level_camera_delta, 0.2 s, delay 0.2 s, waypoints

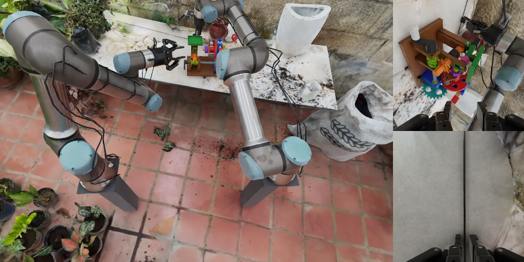R 28 927 1195, -6 100 5, 26 -4 96, 15. L -55 726 842, 76 30 58, -9 -83 54, 40. Camera 944, 2 87 50, 100 -2 0

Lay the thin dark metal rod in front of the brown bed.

R500504500500501500501 L500500500
